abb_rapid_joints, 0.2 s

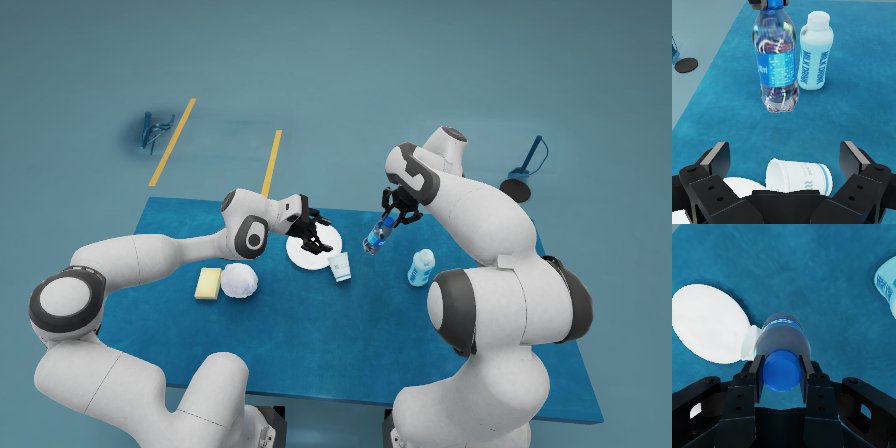R joints -7 6 8 -117 22 116 -18, 544 -170 253, -10 35 -93, -62 -75 -22, 27. L joints 73 61 -84 -138 23 155 20, 511 17 211, 8 -77 -63, -100 -9 -2, 85. Camera -84 -15 1134, 57 1 -82, 1 -100 -1
T_ROB_R: MoveAbsJ [-7.4,6.2,8.3,-116.8,22.0,115.5,-17.6], vmax, fine, tool0;
T_ROB_R: g_MoveTo 27.0;
T_ROB_L: MoveAbsJ [73.2,60.6,-83.5,-138.0,22.9,155.1,20.3], vmax, fine, tool0;
T_ROB_L: g_MoveTo 84.6;

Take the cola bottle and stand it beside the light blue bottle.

T_ROB_R: MoveAbsJ [-6.5,5.2,8.0,-120.1,15.6,121.8,-15.1], vmax, fine, tool0;
T_ROB_R: g_MoveTo 12.6;
T_ROB_L: MoveAbsJ [70.8,63.1,-82.4,-133.5,23.3,147.2,26.7], vmax, fine, tool0;
T_ROB_L: g_MoveTo 85.0;
